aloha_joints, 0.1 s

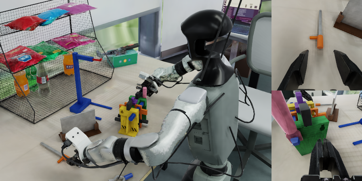R joints -68 -56 93 31 77 -29 55, 314 -67 71, 14 93 -35, 99 -15 0, 3. L joints -7 81 -20 4 -85 12 -3, 319 301 43, 79 -11 -60, -5 -99 11, 47. Camera -261 819 710, 48 -73 -49, -84 -55 0
[-0.120, 1.422, -0.347, 0.070, -1.487, 0.207, -0.045, 0.58, -1.187, -0.982, 1.627, 0.533, 1.352, -0.507, 0.961, 0.04]

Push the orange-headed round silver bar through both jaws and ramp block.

[-0.247, 1.313, -0.415, 0.205, -1.403, 0.236, -0.097, 0.41, -1.187, -0.982, 1.627, 0.533, 1.352, -0.507, 0.961, 0.03]
